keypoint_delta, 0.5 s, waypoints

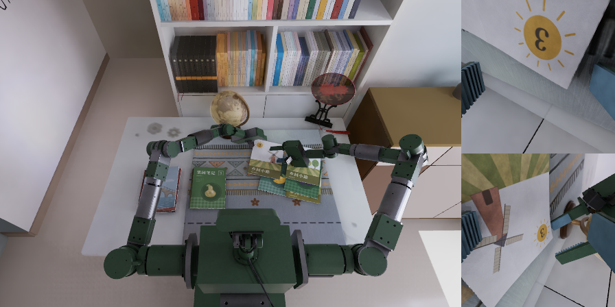R 223 1127 758, -78 53 34, -48 -85 21, 86. L 137 1148 871, 55 75 36, -83 53 16, 86. Camera 1191, -1 83 56, 100 1 0

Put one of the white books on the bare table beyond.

R499503501503502499501503500 L501504499503496502496501503
